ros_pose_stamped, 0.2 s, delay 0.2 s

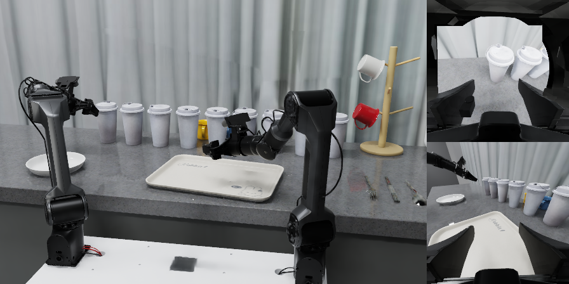R 353 -25 101, 61 76 -23, 78 -63 1, 89. L 525 489 145, 83 -25 -50, -23 -97 9, 96. Camera -910 -228 513, 94 16 -30, 17 -99 0
right_pose: {position: {x: 0.3527, y: -0.0246, z: 0.1009}, orientation: {x: -0.706, y: -0.341, z: -0.562, w: 0.264}}
right_gripper: {position: 0.0893}
left_pose: {position: {x: 0.5253, y: 0.4894, z: 0.1449}, orientation: {x: 0.864, y: -0.079, z: 0.488, w: 0.099}}
left_gripper: {position: 0.0961}

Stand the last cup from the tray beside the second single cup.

finished: true
